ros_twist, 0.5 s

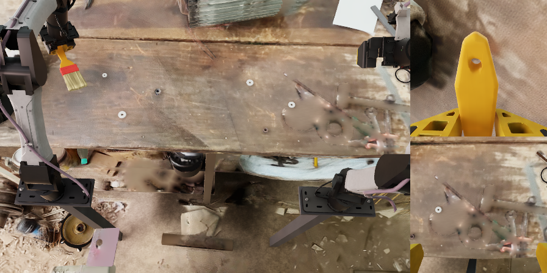R 275 -440 312, 48 1 -88, 3 -100 0, 94. L 436 448 78, -3 29 -96, 54 -80 -26, 24. Camera -253 -15 1011, 40 0 -92, 3 -100 2

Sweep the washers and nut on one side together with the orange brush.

right_twist: {linear: {x: 0.000, y: 0.000, z: 0.000}, angular: {x: 0.00, y: 0.00, z: 0.00}}
right_gripper: {position: 0.094}
left_twist: {linear: {x: -0.027, y: 0.025, z: 0.018}, angular: {x: 0.11, y: -0.28, z: 0.64}}
left_gripper: {position: 0.000}
